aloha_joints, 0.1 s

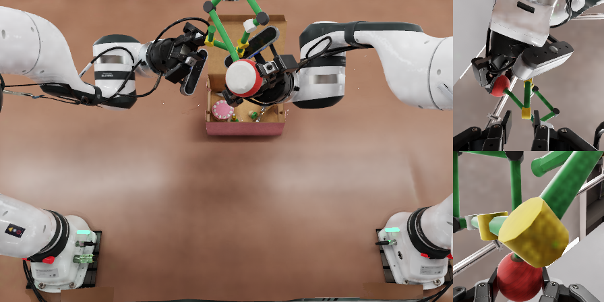R joints 59 8 -10 -130 131 52 -61, 165 -6 601, -48 38 79, -25 80 -54, 53. L joints -20 15 -10 -130 -113 55 -26, 302 75 511, -42 -60 68, 90 -34 26, 31. Camera -121 20 1020, 37 1 -93, -1 -100 -1
[-0.351, 0.254, -0.182, -2.265, -1.966, 0.960, -0.458, 0.35, 1.038, 0.135, -0.181, -2.274, 2.283, 0.901, -1.057, 0.60]

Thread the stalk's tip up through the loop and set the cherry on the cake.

[-0.367, 0.166, -0.216, -2.314, -2.070, 1.010, -0.504, 0.35, 1.034, 0.183, -0.187, -2.236, 2.255, 0.871, -1.093, 0.15]
